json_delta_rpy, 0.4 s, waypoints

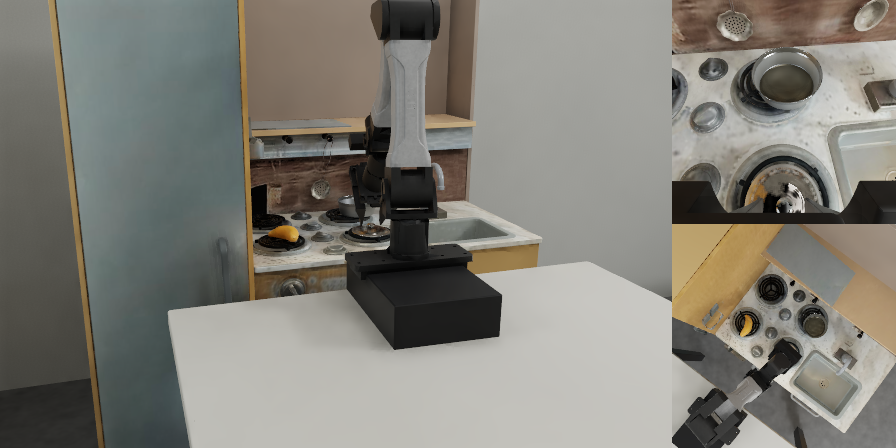R 352 -52 42, 71 -5 -70, -8 -100 0, 40. Camera -961 382 426, 93 -25 -27, -26 -97 0

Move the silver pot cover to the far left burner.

{"arm": {"position": {"x": 2.0, "y": -0.3, "z": 1.1}, "rotation": {"roll": 0.1, "pitch": -0.6, "yaw": -0.3}, "grip": 0.00}}
